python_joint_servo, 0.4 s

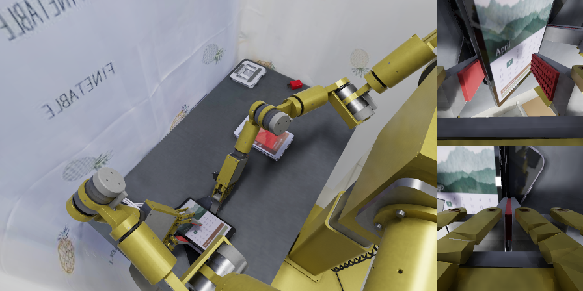R joints -64 113 -155 67 32 -59 -114, 376 201 24, -2 68 -74, -3 -74 -68, 0. L joints -124 -91 98 -82 -41 133 -25, 379 312 68, -42 -39 -82, 0 -90 43, 53. Camera 187 444 876, 32 -44 -84, -82 -58 0
right.servo_j([-1.119, 1.980, -2.703, 1.165, 0.565, -1.037, -1.998])
right.gripper.move(0.000)
left.servo_j([-2.171, -1.584, 1.707, -1.427, -0.721, 2.314, -0.432])
left.gripper.move(0.053)

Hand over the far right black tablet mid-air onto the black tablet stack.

right.servo_j([-1.119, 1.979, -2.704, 1.164, 0.566, -1.043, -1.998])
left.servo_j([-2.141, -1.574, 1.721, -1.406, -0.705, 2.266, -0.400])
left.gripper.move(0.063)
